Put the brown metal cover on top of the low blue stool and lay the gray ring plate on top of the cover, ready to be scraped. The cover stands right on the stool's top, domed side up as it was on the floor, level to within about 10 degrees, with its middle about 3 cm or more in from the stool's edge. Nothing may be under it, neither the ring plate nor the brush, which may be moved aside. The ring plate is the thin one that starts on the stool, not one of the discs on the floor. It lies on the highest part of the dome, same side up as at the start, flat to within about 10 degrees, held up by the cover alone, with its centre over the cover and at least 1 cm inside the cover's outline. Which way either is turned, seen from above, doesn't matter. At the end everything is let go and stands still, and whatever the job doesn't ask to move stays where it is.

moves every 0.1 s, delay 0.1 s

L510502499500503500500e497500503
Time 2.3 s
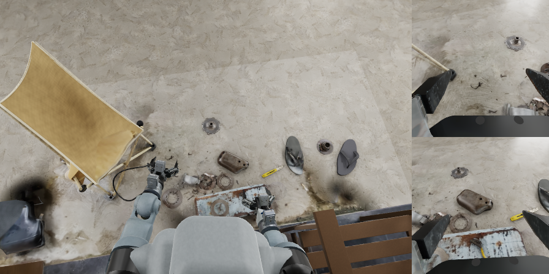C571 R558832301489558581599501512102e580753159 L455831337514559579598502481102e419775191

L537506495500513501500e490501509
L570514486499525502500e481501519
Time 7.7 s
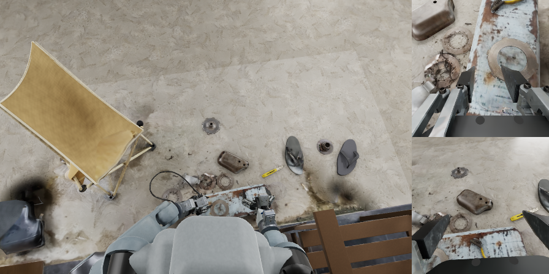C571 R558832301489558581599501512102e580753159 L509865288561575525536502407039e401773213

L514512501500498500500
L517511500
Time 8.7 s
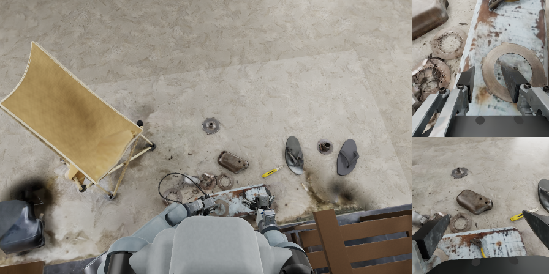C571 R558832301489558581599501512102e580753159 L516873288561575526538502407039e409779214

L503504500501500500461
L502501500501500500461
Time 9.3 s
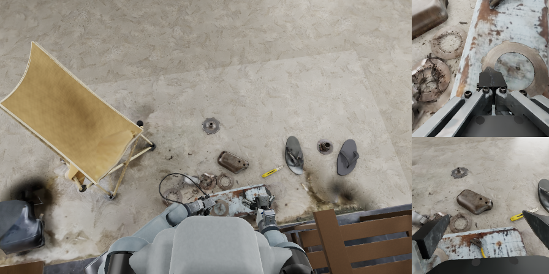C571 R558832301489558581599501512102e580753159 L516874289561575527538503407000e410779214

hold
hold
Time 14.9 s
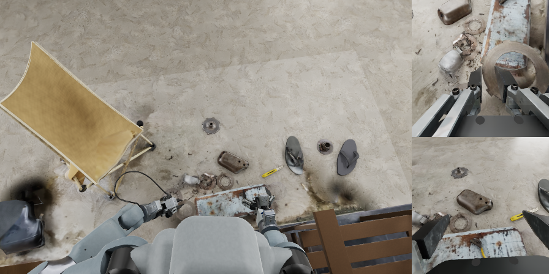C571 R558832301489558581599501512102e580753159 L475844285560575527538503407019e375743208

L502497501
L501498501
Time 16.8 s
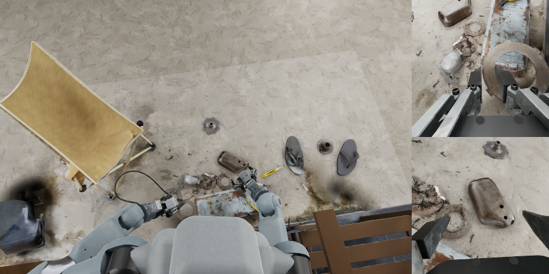C571 R544861327467573560573480565102e567784196 L475843285561575527538503407019e375742208

R496527528486487491500e484518566
R498520526486489492500e484512565
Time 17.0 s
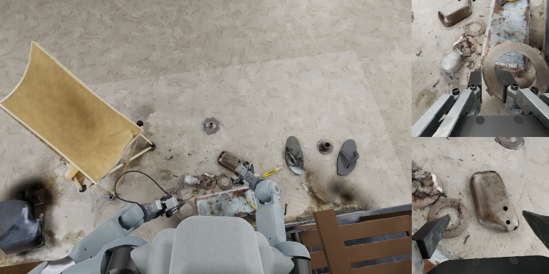C571 R543868332467581548564482575102e564788208 L475843285561575527538503407019e375742208

R499514523486490492500e485507562
R501507520486492493500e487502558
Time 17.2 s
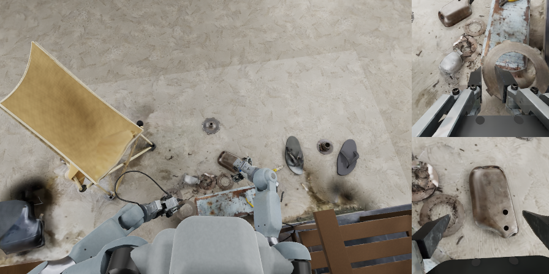C571 R543871337469588537556486582102e561790221 L475843285561575527538503407019e375742208

R501501517487494494500e488499552
R502497514489495494500e490497545
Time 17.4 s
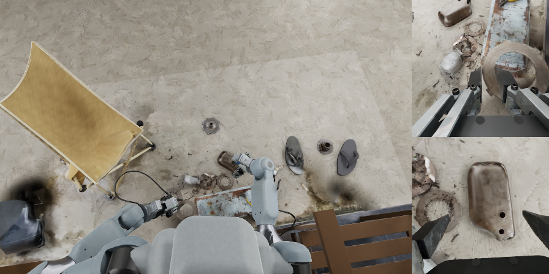C571 R543873340472592526551491586102e559791231 L475843285561575527538503407019e375742208

R501495511491496495500e492496536
R500494508493497497500e494496527
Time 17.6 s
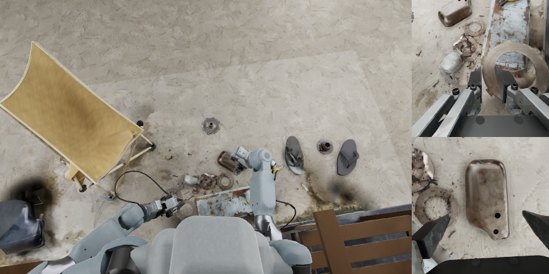C571 R544872342475595518547496588102e557790239 L475843285561575527538503407019e375742208

R499496504496499499500e496497516
R499499502e498499507
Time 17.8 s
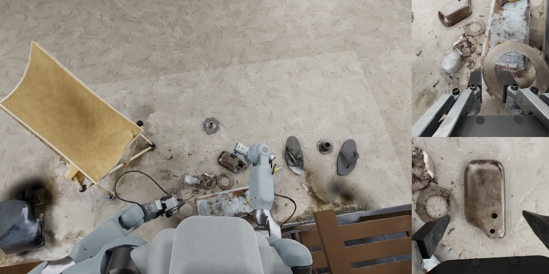C571 R543871344477596514546499589102e556789244 L475843285561575527538503407019e375742208

hold
hold
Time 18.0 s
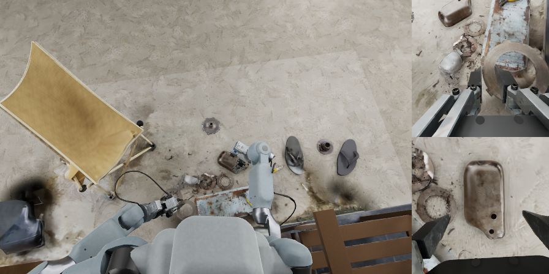C571 R543871344477596513546499589102e555789245 L475843285561575527538503407019e375742208

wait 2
R499506501e500499504
R494520504e500498508
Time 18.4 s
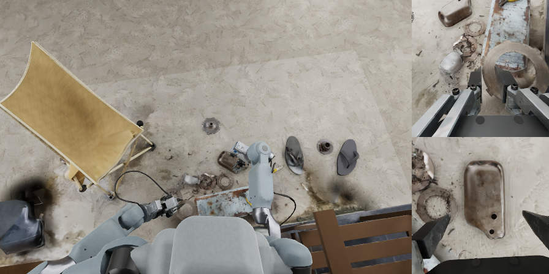C571 R543871344477596513546499589102e555789245 L475843285560575527538503407019e375742208

R489537506e500497513
R487546503e500496516
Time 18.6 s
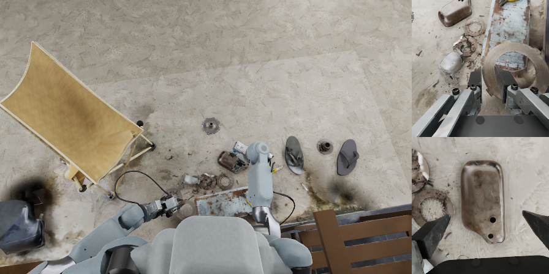C571 R542876346477596514547499588102e555789247 L475843285560575527538503407019e375742208

R489544499498500500500e500496515
R493531497e500497511
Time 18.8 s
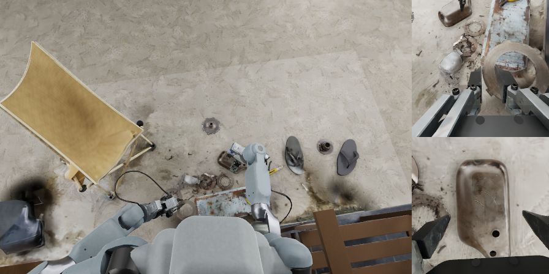C571 R540884347477596513547499588102e555788250 L475843285560575527538503407019e375742208

R497514498e500499505
R499503500
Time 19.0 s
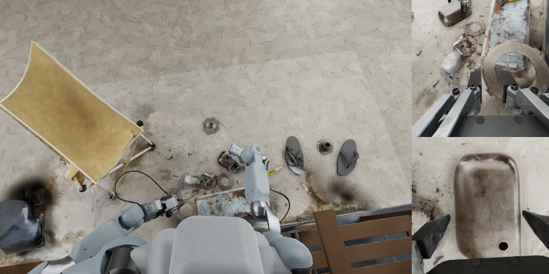C571 R539890346477597512547500588102e555787252 L475843285560575527538503407019e375742208

hold
hold
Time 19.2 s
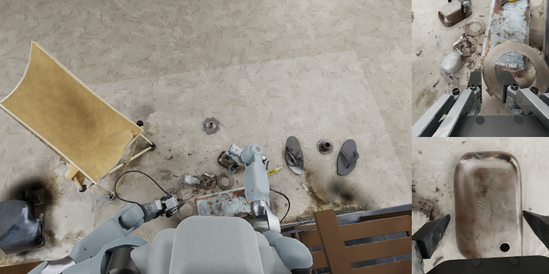C571 R539890346477597512547500588102e555787252 L475843285560575527538503407019e375742208

hold
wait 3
R500500500500501500460
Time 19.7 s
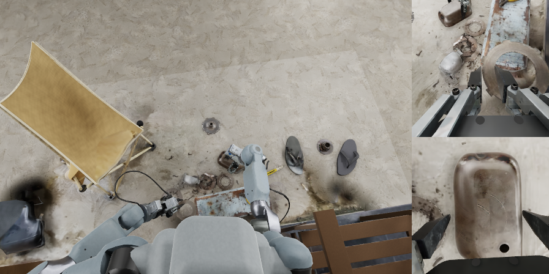C571 R539890346477596512547500588102e555787252 L475843285560575527538503407019e375742208

R500500500500501500460
R500500500500500500460
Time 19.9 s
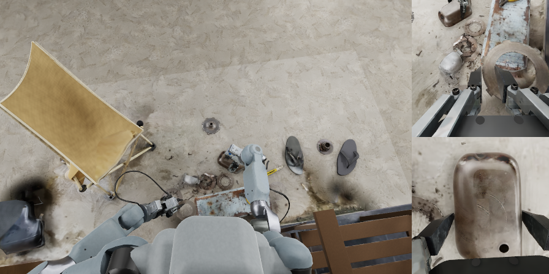C571 R539890346477597512547500588091e555787252 L475843285560575527538503407019e375742208

R500500499500500500460
R500500499500500500460
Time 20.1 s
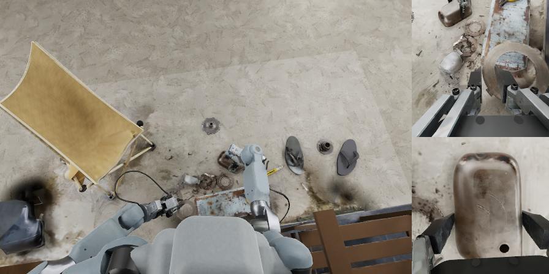C571 R539890346477597512547500588088e555787252 L475843285560575527538503407019e375742208

R500500500500500500460
R500477500
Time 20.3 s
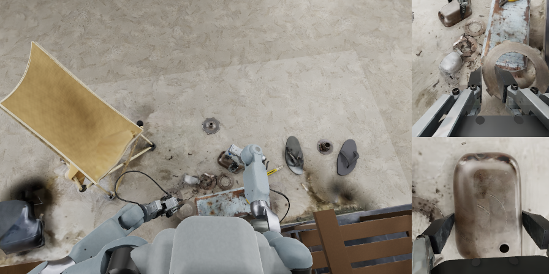C571 R539890346477596512547500588088e555787252 L475843285560575527538503407019e375742208

R500453500
R501437506
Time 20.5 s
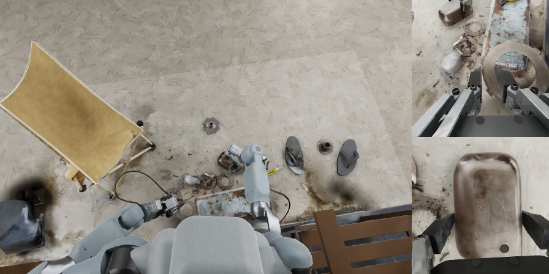C571 R539885344477597511547502588088e556788250 L475843285560575527538503407019e375742208

R501435507e531500492
R500460505e527499497
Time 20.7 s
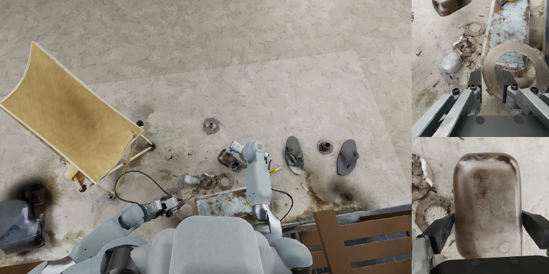C571 R538873345476596511548502588088e559788248 L475843285560575527538503407019e375742208

R502486503502499498490
R498499499
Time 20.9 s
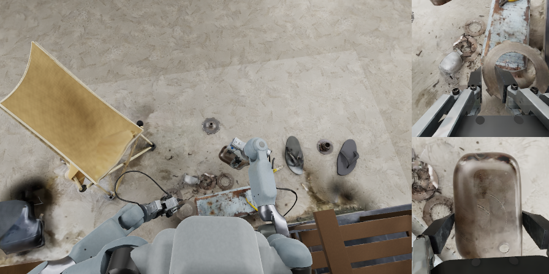C571 R539866346477596512547500588088e564788248 L475843285560575527538503407019e375742208

hold
hold
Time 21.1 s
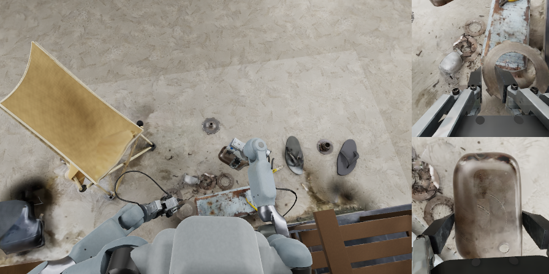C571 R539866346477597512547500588088e564788247 L475843285560575527538503407019e375742208

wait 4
R498501494500498500490e500501495
R493503476500494499490e501504480
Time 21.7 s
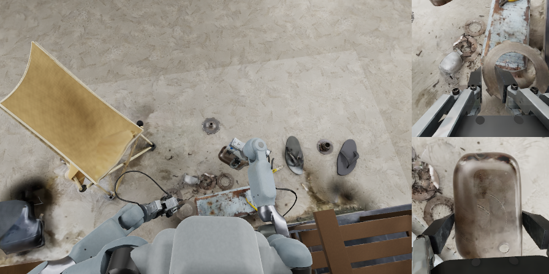C571 R539866346477597513547500588088e564788247 L475843285560575527538503407019e375742208

R485505450500488498490e502507460
R477505427500483498490e503506442
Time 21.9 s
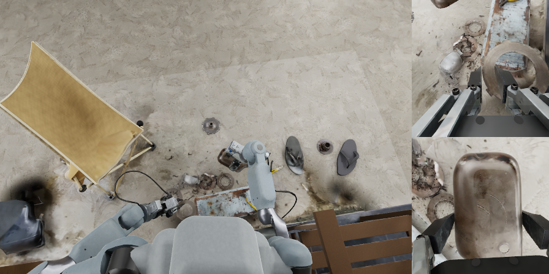C571 R537867340478597512542499591088e564789242 L475843285560575527538503407019e375742208

R471499412499480500490e504503431
R468491405499479501490e504497426
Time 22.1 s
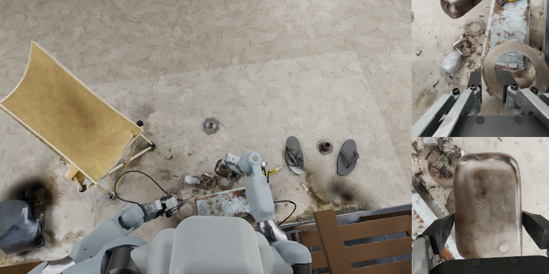C571 R532867325478597509530499595088e564790230 L475843285560575527538503407019e375742208

R468483408500481501490e504491427
R470478416500483502490e504487435
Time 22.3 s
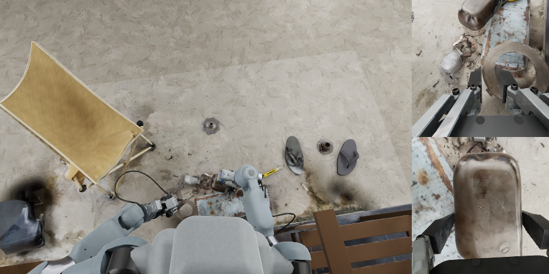C571 R526866307477597505517499599088e565789216 L475843285560575527538503407019e375742208

R477477434500486503490e503487449
R487484459500492502490e502490469
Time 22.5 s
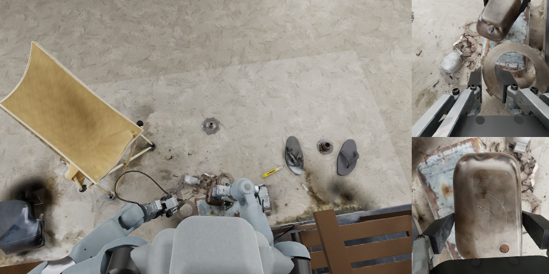C571 R521861291475597502505499600088e566787204 L475843285560575527538503407019e375742208

R495492483500497501490e501496487
R499498496
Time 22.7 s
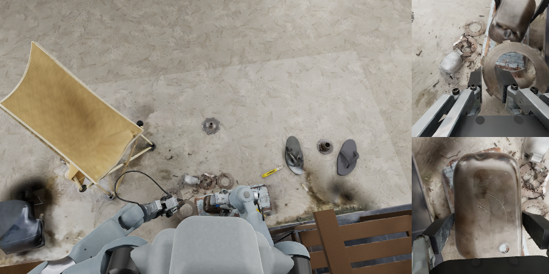C571 R518859285474596501501499600088e566785199 L475843285560575527538503407019e375742208

hold
hold
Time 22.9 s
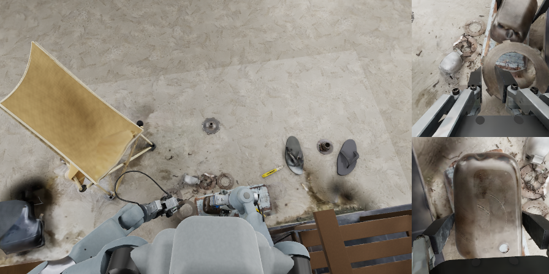C571 R518858284474596501500499600088e566785198 L475843285560575527538503407019e375742208

hold
R500514499
R500527499
R501533498e517501510
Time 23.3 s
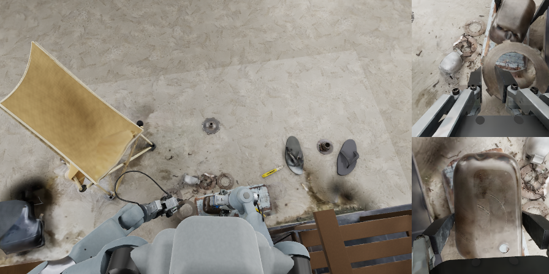C571 R518861285473596501500499600088e567785198 L475843285560575527538503407019e375742208

R501531498e524501513
R504524499
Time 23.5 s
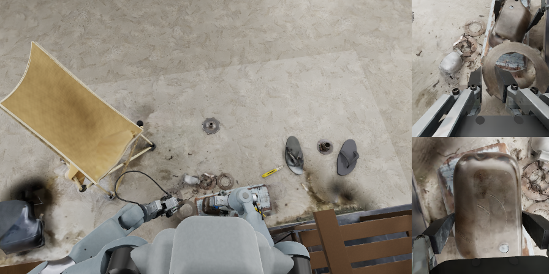C571 R518867284473596501501499600088e569785200 L475843285560575527538503407019e375742208

R500517498
R499511499e515500510
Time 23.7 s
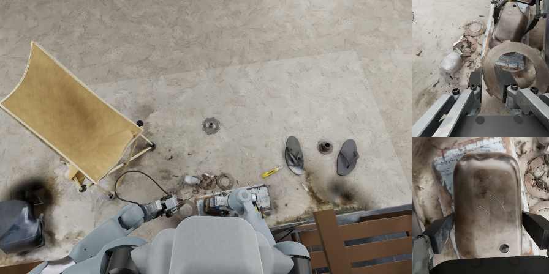C571 R519871284474596501500499600088e572785202 L475843285560575527538503407019e375742208

R499508499e518499512
R502504500500499499514
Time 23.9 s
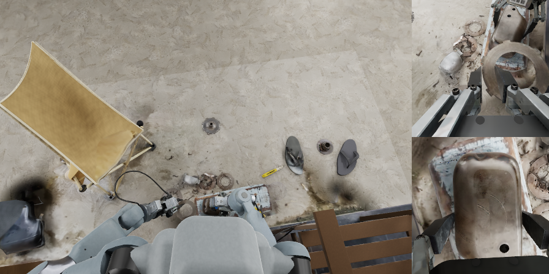C571 R518873284473596501501500600088e574785203 L475843285560575527538503407019e375742208

R499502499500500499514
R499501500500500500512
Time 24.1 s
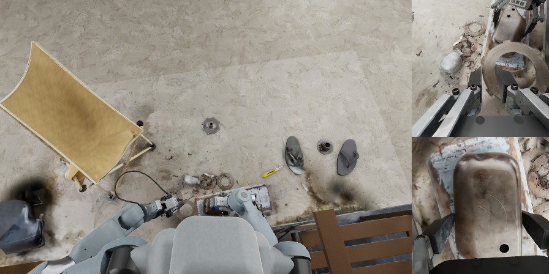C571 R518874284474597501500499600093e576785204 L475843285560575527538503407019e375742208

R499501500500500500505
R500501500
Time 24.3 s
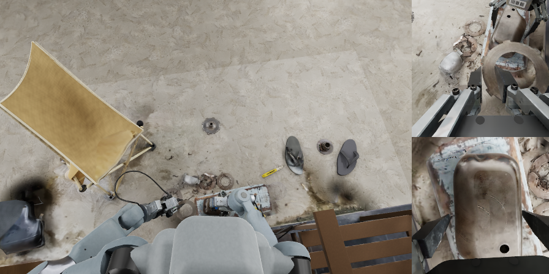C571 R518874284474597501500499600101e576785204 L475843285560575527538503407019e375742208

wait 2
R501481500
R501461500
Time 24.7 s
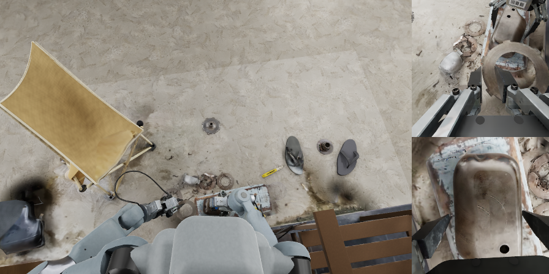C571 R518873284474597500500500600101e577785204 L475843285560575527538503407019e375742208

R513457513501507501500
R527465523501515501500e512497501
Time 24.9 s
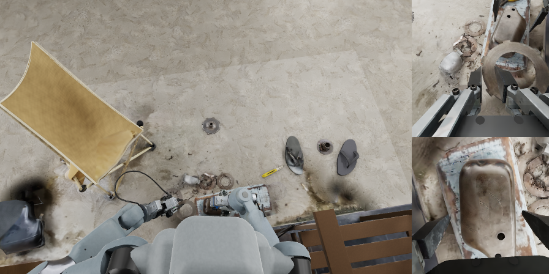C571 R519865284474597500502500600101e578784204 L475843285560575527538503407019e375742208

R538470528500519500500e511497502
R538470529501518500500
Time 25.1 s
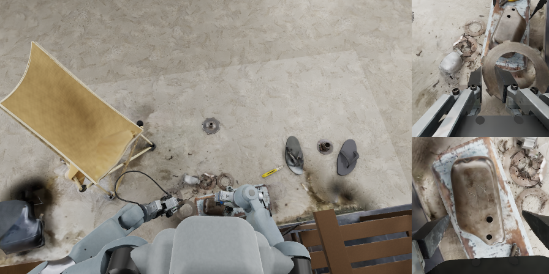C571 R527858290474597504517501598101e581784204 L475843285560575527538503407019e375742208

R537469530501518500500
R538469529501519500500
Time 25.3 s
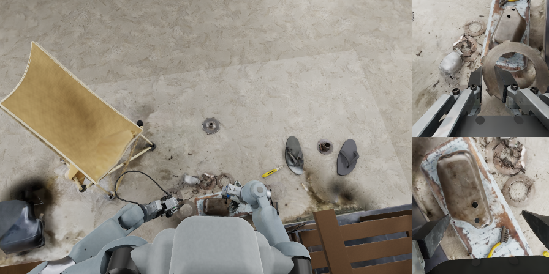C571 R533854294475597506527501596101e581784205 L475843285560575527538503407019e375742208

R522480519501511500500
R508492507501503500500
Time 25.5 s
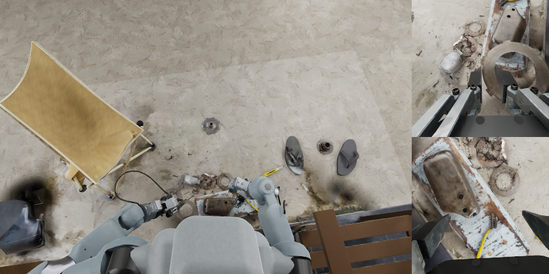C571 R541848300476597511539500592101e582784206 L475843285560575527538503407019e375742208

Re495501499
Re495501499
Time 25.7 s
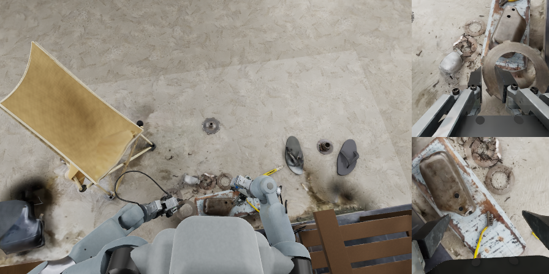C571 R541848300476597510539500592101e582784206 L475843285560575527538503407019e375742208

hold
hold
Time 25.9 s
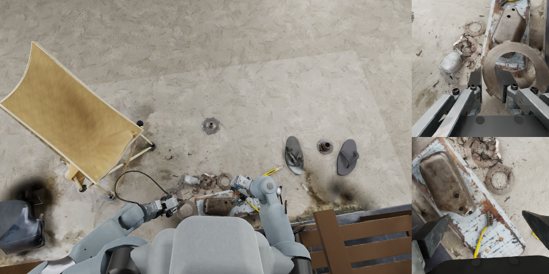C571 R540847300476597511539500592101e581784206 L475843285560575527538503407019e375742208

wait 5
L514505503
L528511506
